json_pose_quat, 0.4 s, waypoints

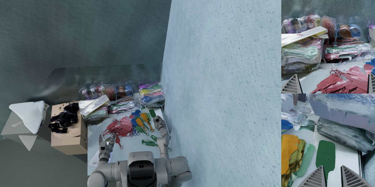R 535 -187 62, 78 8 -63, 32 -90 28, 29. L 328 265 218, 92 0 -40, 0 -100 0, 119. Camera -123 1 1455, 57 -3 -82, -7 -100 -1
{"right": {"position": [0.535, -0.187, 0.062], "rotation": [0.059, 0.877, 0.210, 0.428], "gripper": 0.029}, "left": {"position": [0.328, 0.265, 0.218], "rotation": [0.002, -0.838, 0.000, -0.546], "gripper": 0.119}}

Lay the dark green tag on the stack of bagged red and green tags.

{"right": {"position": [0.547, -0.182, 0.028], "rotation": [-0.041, 0.924, 0.091, 0.370], "gripper": 0.030}}
